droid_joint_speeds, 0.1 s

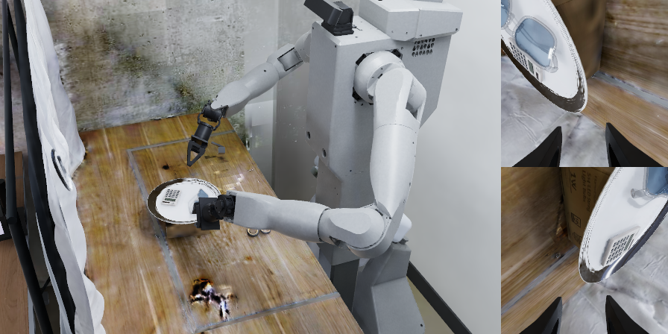R joints 15 -60 10 112 67 26 20, 492 -305 149, 59 48 -65, 17 72 67, 35. L joints 46 48 -75 -101 -61 -22 21, 561 17 149, 33 -67 -66, 16 73 -66, 35. Camera 899 1429 1337, -29 -77 -56, -94 35 0

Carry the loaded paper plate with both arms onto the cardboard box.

done
